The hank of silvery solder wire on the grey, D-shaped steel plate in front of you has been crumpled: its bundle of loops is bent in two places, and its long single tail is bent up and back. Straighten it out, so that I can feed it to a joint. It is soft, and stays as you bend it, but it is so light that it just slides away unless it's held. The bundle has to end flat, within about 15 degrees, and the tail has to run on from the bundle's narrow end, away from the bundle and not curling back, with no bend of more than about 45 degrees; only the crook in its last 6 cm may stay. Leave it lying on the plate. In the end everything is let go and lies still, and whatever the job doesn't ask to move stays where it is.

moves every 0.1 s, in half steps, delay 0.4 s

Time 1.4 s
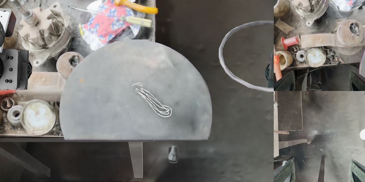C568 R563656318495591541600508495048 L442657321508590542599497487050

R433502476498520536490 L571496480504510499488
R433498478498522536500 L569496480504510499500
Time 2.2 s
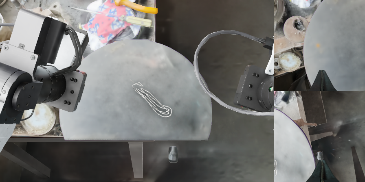C568 R543660311475589538591535478000 L470659314518590539593498462000

R438502473492522535500 L573500491502510498500
R442502473492522535500 L568498492502510498500
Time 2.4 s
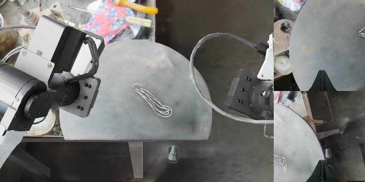C568 R538661309470587538588541475000 L476659312520590538590498457000

R461498481493518527500 L549490499505504497500
R467496482492516523500 L542482501507504493500
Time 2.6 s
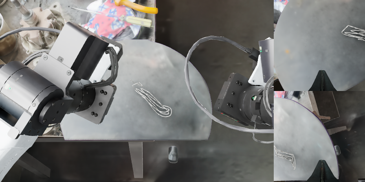C568 R533662308465585538583547471000 L483661310522590537587498452000

R468496486495512519500 L540476503508504491500
R468498486495512519500 L540476503507504493500
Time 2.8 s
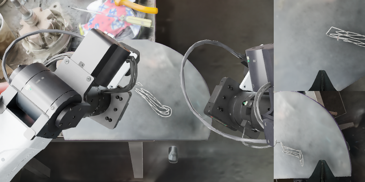C568 R528663306460583539578553467000 L488663308522592533585499447000

R474496487497510518500 L538480503507502493500
R480494488498510514500 L532480504507502493500
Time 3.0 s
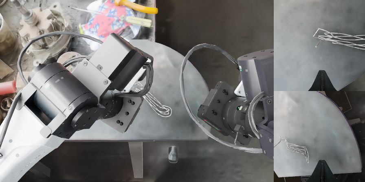C568 R526663305458582539574556463000 L491664308523592533584499445000

R484494489498508512500 L528478505507500493500
R485494491498508512500 L526478505505500493500
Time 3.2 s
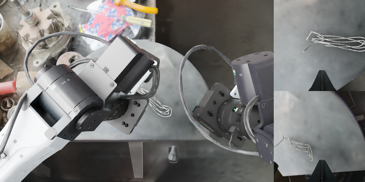C568 R523664304455581538571558461000 L494664307524592532582499443000

R487494494500506510500 L526476505505500493500
R485494493500506510500 L526476505505500493500
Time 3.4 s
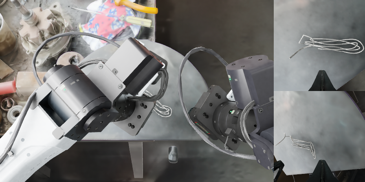C568 R521664303453580538569560459000 L497664306525592532581499441000

R487494494501506508500 L523476506507500493500
R493494495501504506500 L517478507507500493500
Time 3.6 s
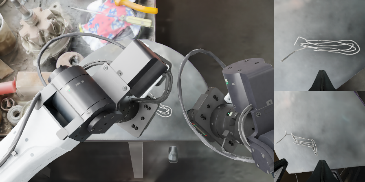C568 R520664302452579538567561457000 L498665306525592531580499440000

R498494498501504504500 L513478508507498493500
R500492500 L509476508505498493500
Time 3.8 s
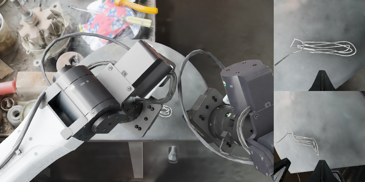C568 R519664302451578538565562457000 L500665306525592531580499439000

R500492500 L509478508505496493500
R500492500 L509478508505498493500
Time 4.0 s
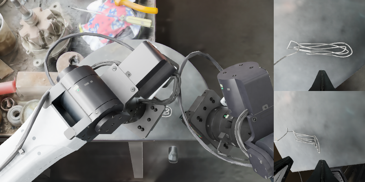C568 R518664302450578538564563456000 L501665306526592531579499439000

R500492500 L509478508505498493500
R500496500 L507482505505498495500
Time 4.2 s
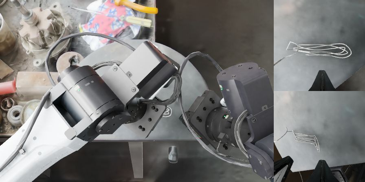C568 R518665301450578538564563455000 L501665306526592531579499439000

L503488505
L502494502
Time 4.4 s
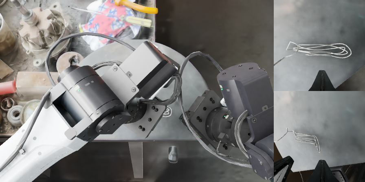C568 R518664302449577539563564455000 L501664306526591531579498439000

hold
hold
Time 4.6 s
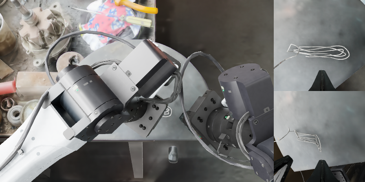C568 R518664301449577539562564455000 L502663306528590533579498439000

hold
R477506516 L500518520
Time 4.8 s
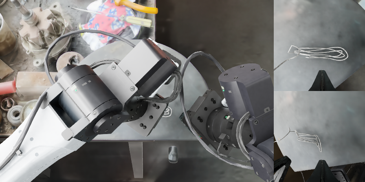C568 R518664302449577539562564455000 L502662307528590533579498439000

R454512530 L501538541500498500500
R458530529 L497560540
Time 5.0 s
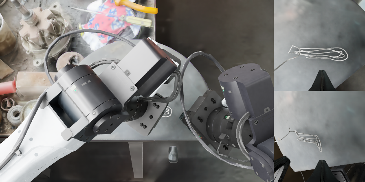C568 R518664302449577539562564455000 L502662307528590533580498440000

R473548524492504497500 L489580530492502509500
R494556511493504495500 L484578509490506508500
R504548503 L480572497491506506500
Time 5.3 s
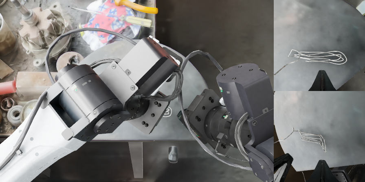C568 R514662303447574542562568460000 L504661310531588537580497441000

R511546496 L480564486493506505500
R514540492 L477556482493506503500
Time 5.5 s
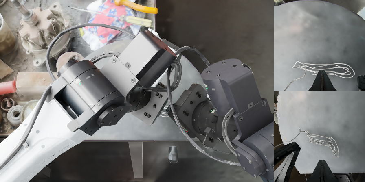C568 R511666306448575540562566458000 L504666314529588538582498442000

R518548489494500497500 L472560475491506506500
R519554487491500494500 L470566474488506512500
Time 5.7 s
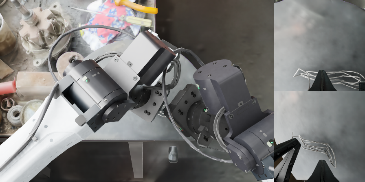C568 R511670306449576540563565457000 L503671316528589537582498442000

R521560487487500492500 L470572476485504514500
R518556491489500492500 L473568479483504513500
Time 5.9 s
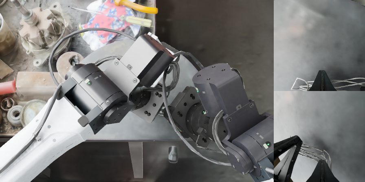C568 R510671307447573542561568459000 L503672316531586540581498442000

R518548491491500492500 L475554479486504512500
R518548491490500490500 L474554477486504512500
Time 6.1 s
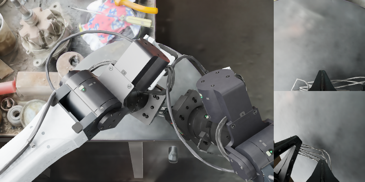C568 R511672306446572543560569460000 L503673316532585541581497441000

R518552491488500490500 L474554477485504514500
R520556489488500490500 L472556475485504514500
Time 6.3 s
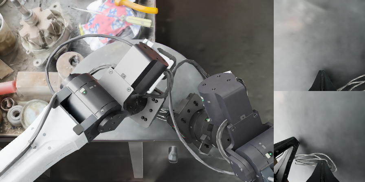C568 R512674305446572543560569459000 L503675316532586540581497442000

R520554489488500488500 L472556475485504514500
R520554489486500487500 L474556475485504514500
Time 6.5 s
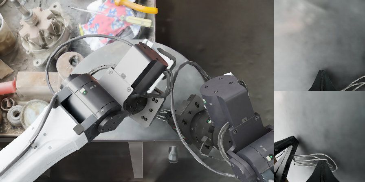C568 R512675305445571543559570460000 L503675316532586540581497442000

R518552491486502485500 L474556475483504513500
R518552491486502485500 L474556475483504515500
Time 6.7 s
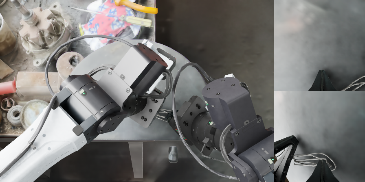C568 R512675305444570544558571461000 L503675316532585541581497442000

R518552491484502485500 L474556475483504515500
R519552493484502485500 L474556477483504513500
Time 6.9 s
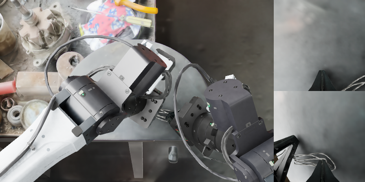C568 R512675305443569544558572462000 L503675316533585541581497441000

R517552493486502485500 L476554477483504513500
R517552493486502485500 L474556477483504513500
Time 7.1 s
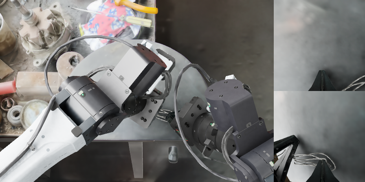C568 R512675305443569545558572462000 L503675316533585541581497441000

R518552491484502485500 L474556477483504515500
R520556491484502485500 L484530485477496516500
R520558491484502485500 L495506495473488516500
R520562491484502485500 L507486505474484512500
R522562492484502485500 L509486508483486505500
R522564492484502485500 L506474499484480499500
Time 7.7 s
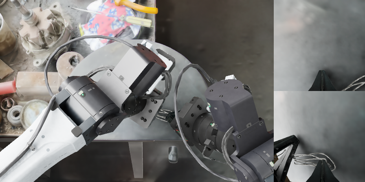C568 R512675305443569544558572462000 L502675315531586539581497442000

R522566490484502485500 L498470486480476500500
R522566490483502483500 L500476490484478499500
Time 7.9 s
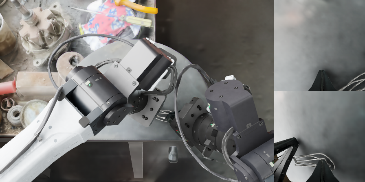C568 R512675305443569545558572463000 L502675315524592532583498445000

R522566492483502483500 L500486486484478497500
R522566492483504483500 L496494475484478499500
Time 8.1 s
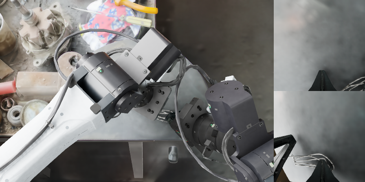C568 R512675305442568545558573463000 L503673315522593530586497448000

R522566492481504482500 L497494473484480499500
R522566492481504482500 L498494477486484500500
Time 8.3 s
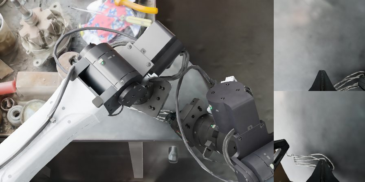C568 R512675305442567545557574464000 L502670315519594527589495454000

R522566492481504482500 L498500479486484500500
R522566492481504482500 L496506479484482499500
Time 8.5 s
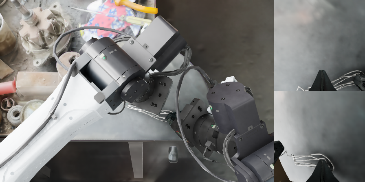C568 R512675305442567545557574464000 L502669314517595525591494459000

R522566492481504482500 L496508475482482499500
R522566492481504482500 L496508475482482499500
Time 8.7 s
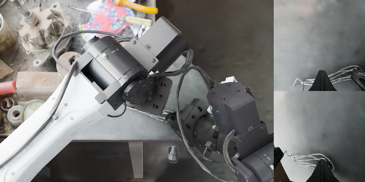C568 R512675305442567545557574464000 L502668312516596523593494464000

R522566492481504482500 L500506480486488500500
R522566492481504482500 L500506486490492498500
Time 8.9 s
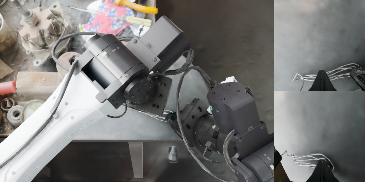C568 R512675305442567545557574464000 L501668311514597522594493468000

R522566492481504482500 L502504490492496499500
R522566492481504482500 L500504490492498499500
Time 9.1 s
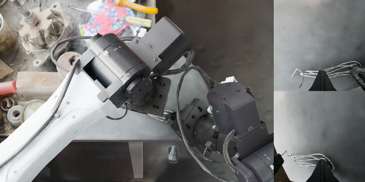C568 R512675305442567545557574464000 L500668310513597519596493474000

R522566492481504482500 L500504490494500499500
R522566492481504482500 L500504490494500501500
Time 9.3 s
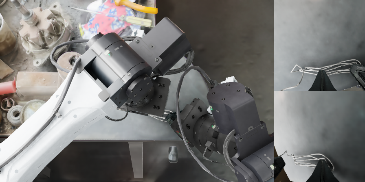C568 R512675305442567545557574464000 L501668309512598518597492475000

R522566492481504482500 L499504492
R522566492481504482500 L499504496
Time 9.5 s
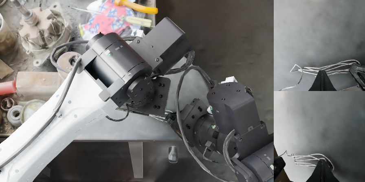C568 R512675305442567545557574464000 L501668309513598518597492476000

R522566492481504482500
R522566492481504482500
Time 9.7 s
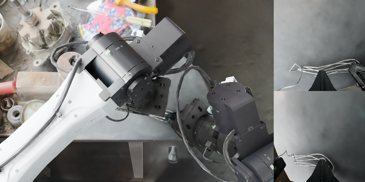C568 R512675305442567545557574464000 L501668309513598517597492477000

R522566492481504482500
R522566492481504482500
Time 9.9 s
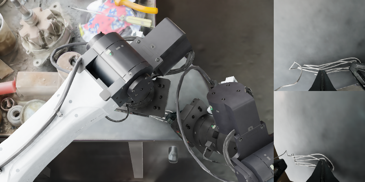C568 R512675305442567545557574464000 L501669308512598515597491477000

R522566492481504482500 L497504495494500497500
R522566492481504482500 L493506493491498496500
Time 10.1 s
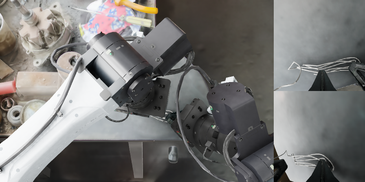C568 R512675305442567545557574464000 L501669308513598515597491477000

R522566492481504482500 L491512492487498494500
R522566492481504482500 L489518494485496493500
R522566492481504482500 L487528496489496496500
R522566492481504482500 L489532496494500497500
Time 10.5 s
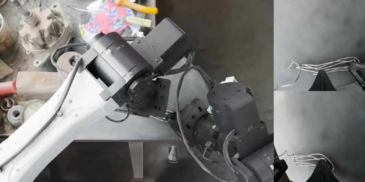C568 R512675305442567545557574464000 L501669308513598514597490477000

R522566492481504482500 L489530496
R522564492481504482500 L485526495
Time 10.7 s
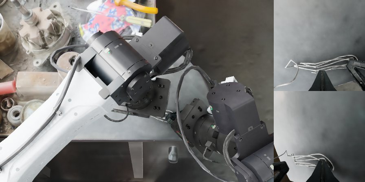C568 R512675305442567545557574464000 L500670307515598510597488479000

R522564492481504482500 L483526495
R522564492481504482500 L483534495495502505500
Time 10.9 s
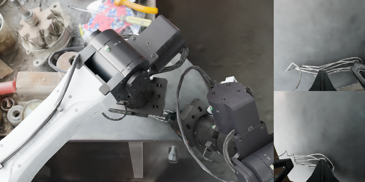C568 R512675305442567545557574464000 L500673307515599508597487480000

R522564492481504482500 L483538495495502507500
R522564492481504482500 L481544495492502509500
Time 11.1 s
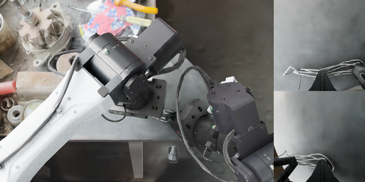C568 R512675305442567545557574464000 L501673307518598510597484480000

R522564492481504482500 L481546495492502509500
R522564492481504482500 L481548495492502509500
